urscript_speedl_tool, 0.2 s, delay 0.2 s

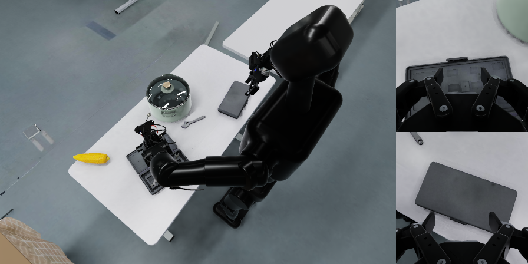R 253 985 847, -40 92 5, 13 0 99, 86. L -258 1041 547, -29 84 45, 85 1 52, 69. Camera 1113, -1 86 50, 100 1 0

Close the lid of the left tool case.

speedl(in_tool([0.000, 0.000, 0.000, 0.00, 0.00, 0.00]), a=5) # right
rq_move(2) # right
speedl(in_tool([0.022, -0.011, 0.017, 0.04, 0.05, -0.14]), a=5) # left
rq_move(52) # left
